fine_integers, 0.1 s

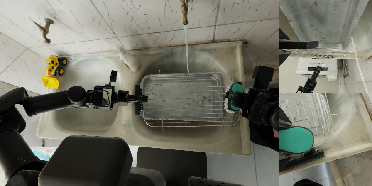R 357 -360 89, 42 15 -90, -18 -95 -25, 49. L 331 24 129, 5 -90 -42, 2 -42 91, 15. Camera 145 -196 867, 27 30 -91, 8 -95 -29
35689,-36013,8944,-28503,3457,-6018,4946,33128,2381,12851,20079,536,298,1471

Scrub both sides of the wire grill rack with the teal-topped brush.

35867,-35886,9171,-28456,3399,-6123,144,33118,2373,12832,20076,536,291,0
